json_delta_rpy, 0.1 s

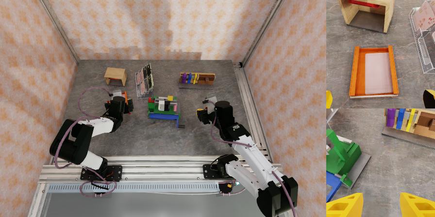R 272 -207 172, 76 29 -58, 34 -94 -1, 38. L 372 241 84, 84 12 -53, 15 -99 2, 92. Camera -164 10 953, 49 -1 -87, -1 -100 1

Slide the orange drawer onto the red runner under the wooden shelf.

{"right": {"grip": 0.40}, "left": {"position": {"x": -1.5, "y": 1.3, "z": -7.0}, "rotation": {"roll": 0.0, "pitch": 1.6, "yaw": -0.3}, "grip": 1.00}}
